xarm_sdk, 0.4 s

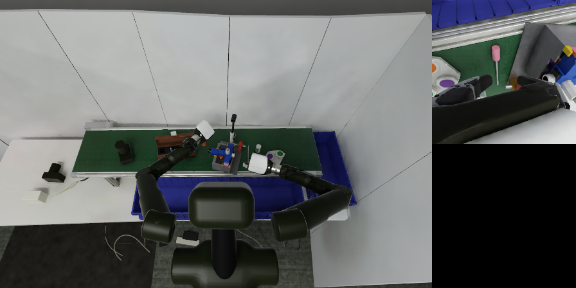R 383 -158 120, 49 17 -85, 8 97 24, 34, tips -6 121 172, -8 173 177, -15 118 112, -34 121 109, -54 124 107. L 550 104 124, 28 24 -93, 67 -74 1, 10, tips 5 135 164, 7 167 168, 20 125 109, 38 127 108, 58 129 106. Camera -161 9 1270, 51 2 -86, -1 -100 -2
right.set_servo_cartesian([382.8, -158.2, 119.6, 164.4, 27.6, 167.8])
right.set_gripper_position(280)
right.move_thumb(-5.7, 120.7, 172.1)
right.move_index(-7.8, 173.1, 177.4)
right.move_middle(-14.9, 118.4, 111.5)
right.move_ring(-34.2, 120.8, 109.1)
right.move_little(-54.0, 123.7, 107.4)
left.set_servo_cartesian([549.7, 103.8, 123.9, 179.3, -21.5, 42.4])
left.set_gripper_position(86)
left.move_thumb(5.0, 134.9, 164.1)
left.move_index(7.0, 166.9, 167.8)
left.move_middle(19.5, 124.9, 108.6)
left.move_ring(38.2, 126.6, 108.4)
left.move_little(57.7, 129.1, 105.7)

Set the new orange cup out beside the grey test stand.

right.set_servo_cartesian([382.8, -158.2, 119.5, 164.4, 27.7, 167.9])
right.set_gripper_position(330)
right.move_thumb(-5.7, 121.2, 171.9)
right.move_index(-7.7, 172.5, 177.2)
right.move_little(-53.9, 123.7, 107.3)
left.set_servo_cartesian([580.2, 88.6, 91.8, 179.7, -21.8, 41.9])
left.set_gripper_position(0)
left.move_index(7.0, 166.8, 167.7)
